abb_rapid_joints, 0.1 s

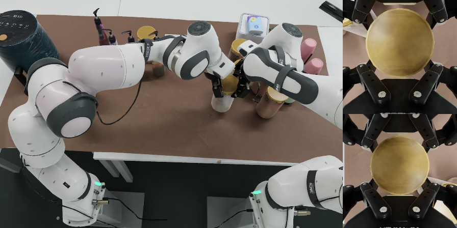R joints 21 -25 -3 -147 20 126 -81, 377 -207 182, -1 32 -95, 100 1 -1, 83. L joints -40 12 -19 -108 -12 135 43, 377 -158 178, -1 -34 -94, -100 0 1, 82. Camera -196 18 1077, 44 2 -90, 5 -100 0
T_ROB_R: MoveAbsJ [21.4,-25.4,-2.6,-146.7,20.5,126.2,-81.2], vmax, fine, tool0;
T_ROB_R: g_MoveTo 82.7;
T_ROB_L: MoveAbsJ [-39.6,12.4,-18.8,-107.6,-11.5,135.3,43.2], vmax, fine, tool0;
T_ROB_L: g_MoveTo 82.2;

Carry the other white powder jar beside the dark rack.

T_ROB_R: MoveAbsJ [19.0,-29.8,-6.9,-150.5,19.5,125.4,-86.5], vmax, fine, tool0;
T_ROB_R: g_MoveTo 71.6;
T_ROB_L: MoveAbsJ [-43.6,19.5,-18.5,-98.0,-6.0,133.4,36.7], vmax, fine, tool0;
T_ROB_L: g_MoveTo 72.2;
